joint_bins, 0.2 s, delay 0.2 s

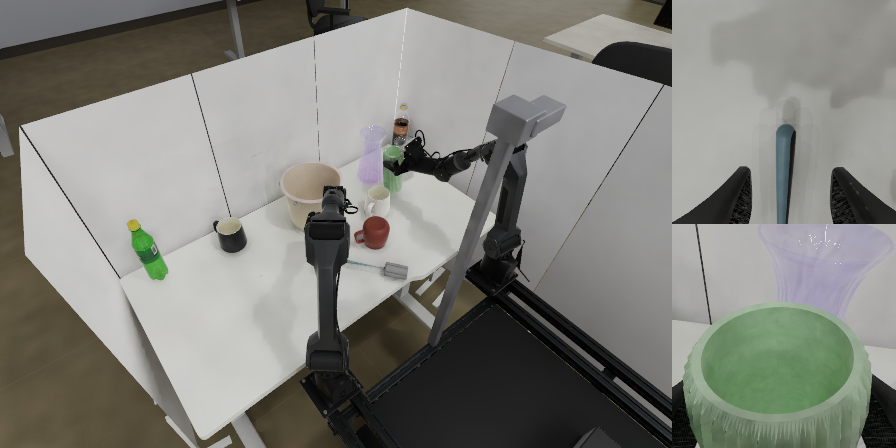R joints -7 101 -46 -24 -35 11, 480 -298 182, 93 16 -32, 19 -98 8, 72. L joints -38 118 -89 2 64 -83, 326 63 82, -1 1 -100, 70 -71 -1, 38. Camera -351 527 1049, 57 -39 -72, -57 -82 0

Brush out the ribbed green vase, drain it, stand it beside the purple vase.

127 134 129 127 122 130 81 128 128 128 128 128 128 101
